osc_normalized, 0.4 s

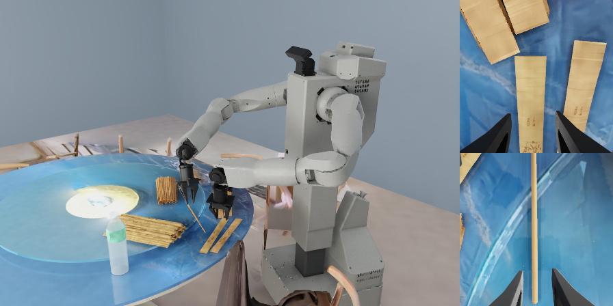R 668 124 77, -2 32 -95, 100 5 0, 26. L 561 238 43, -9 -12 -99, -82 58 1, 40. Base. Camera 1010 1729 891, -29 -89 -34, -95 31 0

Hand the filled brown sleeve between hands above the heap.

[-0.009, -0.006, -0.048, -0.001, 0.013, -0.005, 0.44, 0.037, -0.018, -0.021, -0.008, -0.012, 0.005, 0.11, 0.000, 0.000, 0.000]
